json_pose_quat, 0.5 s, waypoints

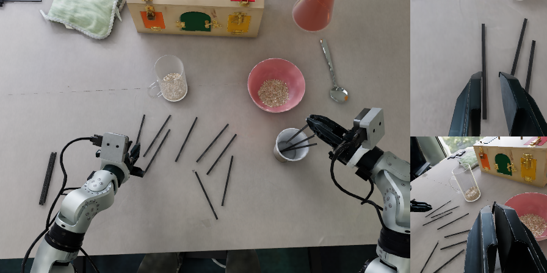R 349 -185 210, 62 75 -22, 68 -66 -32, 2. L 328 181 35, 73 -21 -66, -20 -98 9, 16. Camera 158 2 860, 23 2 -97, 4 -100 -1
{"right": {"position": [0.349, -0.185, 0.210], "rotation": [0.356, -0.752, -0.208, -0.513], "gripper": 0.002}, "left": {"position": [0.328, 0.181, 0.035], "rotation": [0.082, 0.907, -0.072, 0.406], "gripper": 0.016}}

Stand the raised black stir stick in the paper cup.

{"right": {"position": [0.350, -0.195, 0.211], "rotation": [0.342, -0.755, -0.206, -0.520], "gripper": 0.000}, "left": {"position": [0.331, 0.184, 0.035], "rotation": [0.075, 0.906, -0.071, 0.410], "gripper": 0.017}}
